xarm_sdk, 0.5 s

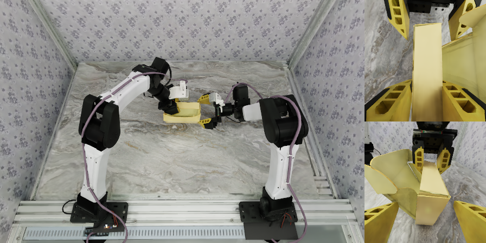R 392 -75 73, 4 98 -19, 100 -2 7, 92. L 407 22 91, -2 -56 -83, -100 3 0, 36. Camera -112 -3 855, 50 1 -86, 0 -100 -1
right.set_servo_cartesian([392.3, -74.8, 73.4, 159.5, -78.6, 108.8])
right.set_gripper_position(839)
left.set_servo_cartesian([406.7, 21.8, 90.7, 179.8, -33.9, -91.8])
left.set_gripper_position(333)

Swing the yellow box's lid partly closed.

right.set_servo_cartesian([385.2, -63.6, 43.8, 183.3, -77.3, 84.4])
right.set_gripper_position(850)
left.set_servo_cartesian([405.9, 21.5, 92.3, 180.2, -34.1, -92.1])
left.set_gripper_position(296)
